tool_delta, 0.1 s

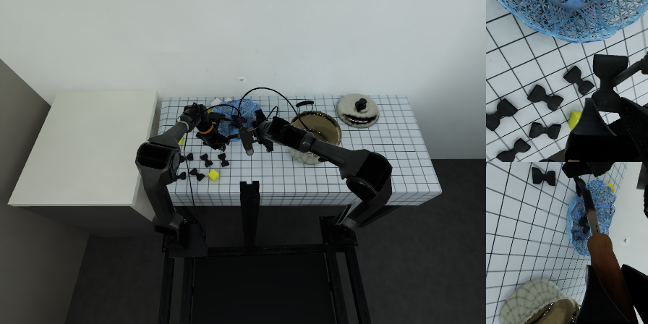R 38 762 515, -25 80 55, -29 -60 74, 30. L -115 892 527, 27 96 0, 89 -25 -38, 32. Camera 1008, -2 89 46, 100 2 0

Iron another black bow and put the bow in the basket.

R475502470501499501470 L500500500500500500468
